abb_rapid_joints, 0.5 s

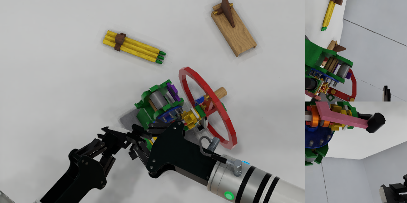R joints 26 92 -157 -116 -42 27 -86, 305 74 250, 54 79 -28, -78 60 19, 9. L joints 28 -107 105 95 53 50 -180, 299 114 226, 69 -71 -11, 39 25 89, 13. Camera 165 64 935, 27 -3 -96, -11 -99 0
T_ROB_R: MoveAbsJ [26.2,91.7,-157.3,-115.7,-42.5,27.2,-86.3], vmax, fine, tool0;
T_ROB_R: g_MoveTo 8.5;
T_ROB_L: MoveAbsJ [27.9,-107.1,105.3,94.8,53.1,50.2,-180.0], vmax, fine, tool0;
T_ROB_L: g_MoveTo 12.5;

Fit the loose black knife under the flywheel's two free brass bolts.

T_ROB_R: MoveAbsJ [51.7,70.7,-153.4,-92.9,-26.1,-20.5,-71.9], vmax, fine, tool0;
T_ROB_R: g_MoveTo 0.0;
T_ROB_L: MoveAbsJ [14.0,-106.4,99.3,69.4,49.7,69.4,-142.4], vmax, fine, tool0;
T_ROB_L: g_MoveTo 28.2;
